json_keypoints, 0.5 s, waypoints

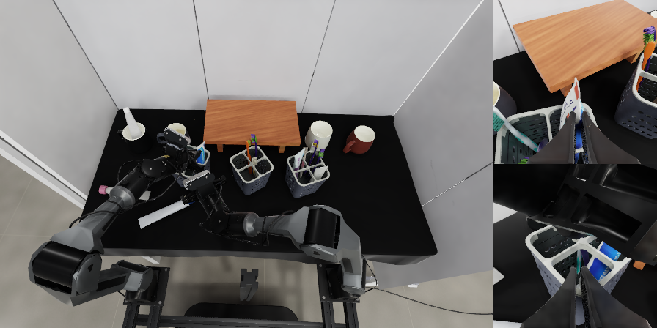R 289 152 141, 82 47 -32, 50 -87 1, 3. L 356 149 174, 67 -46 -58, -53 -85 6, 3. Camera -95 10 883, 50 -2 -87, -1 -100 2
{"right": {"points": [190.8, 95.0, 180.3, 283.5, 161.6, 141.4, 295.0, 141.8, 141.5]}, "left": {"points": [275.3, 204.2, 243.5, 349.5, 138.9, 174.5, 362.0, 158.8, 173.0]}}

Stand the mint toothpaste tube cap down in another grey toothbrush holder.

{"right": {"points": [191.0, 95.2, 176.7, 282.8, 161.1, 134.7, 294.2, 141.4, 134.9]}, "left": {"points": [274.8, 204.1, 242.9, 345.3, 133.2, 174.1, 364.6, 164.0, 171.7]}}
